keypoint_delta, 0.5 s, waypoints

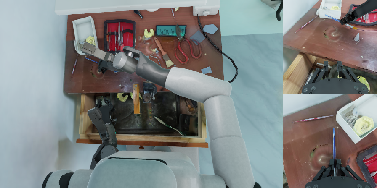R -321 926 288, -62 74 26, 38 0 92, 6. L -307 927 117, -30 40 87, 95 1 32, 20. Camera 973, -14 98 15, 99 14 0

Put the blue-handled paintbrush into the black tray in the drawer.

R652417413498502476487501467 L500500500505500502496500499
